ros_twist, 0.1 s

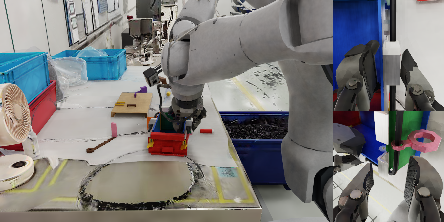R 386 -32 78, 9 66 -74, -10 -74 -67, 36. L 373 59 56, -7 -50 -87, -99 14 0, 22. Camera 447 791 400, -2 -93 -38, -100 2 0

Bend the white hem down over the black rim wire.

right_twist: {linear: {x: -0.001, y: 0.004, z: 0.002}, angular: {x: 0.00, y: 0.00, z: 0.00}}
right_gripper: {position: 0.036}
left_twist: {linear: {x: 0.000, y: 0.000, z: 0.000}, angular: {x: 0.00, y: 0.00, z: 0.00}}
left_gripper: {position: 0.000}
